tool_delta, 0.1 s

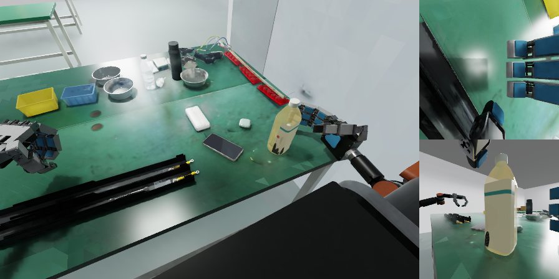R 340 474 508, -99 -7 -11, 13 -55 -82, 138, tips -101 -34 149, -161 -197 129, -132 -215 128, -104 -235 124. L -480 491 368, 4 100 2, -42 0 91, 16, tips -100 71 132, -89 99 124, -62 112 121, -35 125 114. Base. Head -26 47. Camera 616, 0 73 68, 100 0 0

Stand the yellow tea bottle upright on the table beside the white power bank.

R501498505501500500455t501488496i526534514m525536514r524537515 L500500500500500500501t500500500i500500500m500499500r500499499 B500500500 E500500
